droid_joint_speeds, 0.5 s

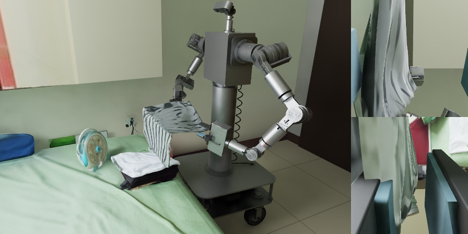R joints 117 -75 11 87 -21 3 -41, 319 19 445, 29 94 -16, -2 -16 -99, 12. L joints -74 -42 141 -79 -7 -68 -105, 318 324 418, 50 -85 18, -2 20 98, 50. Camera 855 1408 923, -33 -88 -34, -94 35 0

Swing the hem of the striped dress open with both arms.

[-0.01, -0.05, 0.02, 0.05, 0.13, -0.06, 0.14, 1.00, 0.05, 0.04, -0.02, 0.12, 0.00, -0.19, 0.00, 0.39]
